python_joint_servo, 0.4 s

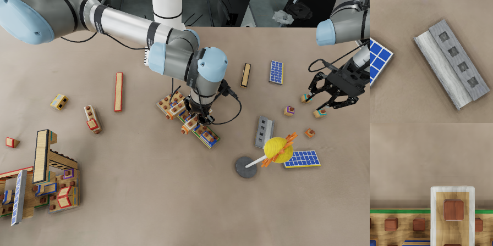R joints 30 -21 59 -89 111 -62, 501 100 94, 1 -1 -100, 78 63 0, 32. L joints -65 -94 -108 -101 -131 15, 504 514 203, 7 -10 -99, -82 -57 0, 43. Camera 800 5 697, -43 7 -90, 6 100 5
right.servo_j([0.526, -0.365, 1.023, -1.553, 1.934, -1.088])
right.gripper.move(0.032)
left.servo_j([-1.129, -1.640, -1.893, -1.760, -2.291, 0.258])
left.gripper.move(0.043)

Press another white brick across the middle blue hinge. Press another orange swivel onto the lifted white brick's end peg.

right.servo_j([0.523, -0.363, 1.017, -1.545, 1.936, -1.081])
right.gripper.move(0.000)
left.servo_j([-1.186, -1.699, -1.670, -1.743, -2.283, 0.537])
